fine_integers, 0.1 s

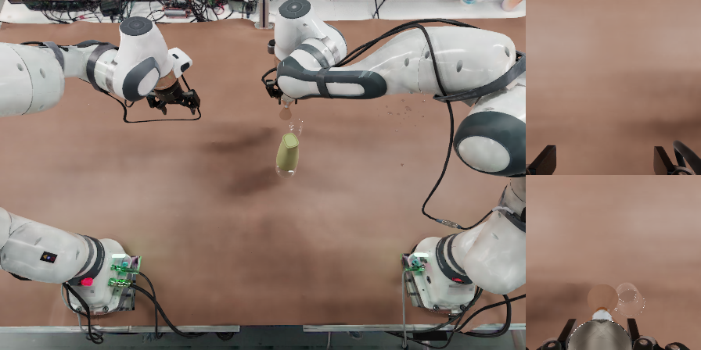R 482 -65 186, -1 -3 -100, 1 -100 3, 45. L 447 282 173, 0 -1 -100, -1 -100 1, 85. Camera -87 14 1043, 34 0 -94, 0 -100 0
48189,-6540,18591,31122,133,-190,4539,44655,28230,17257,31283,-141,-71,8533

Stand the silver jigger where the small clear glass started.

48013,-10729,19072,31374,138,-3,473,44825,25264,16920,31408,32,-12,8499
